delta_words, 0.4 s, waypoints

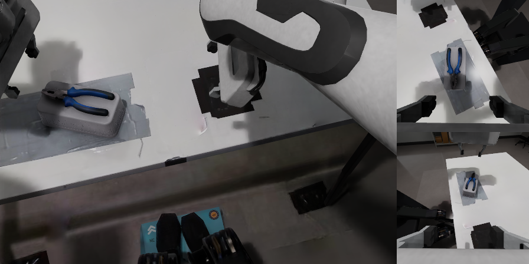R 28 603 449, -48 88 -1, -3 0 100, 78. L -317 651 476, 14 99 -3, -21 0 -98, 77. Camera 837, 0 88 47, 100 0 0

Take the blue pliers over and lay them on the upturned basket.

done
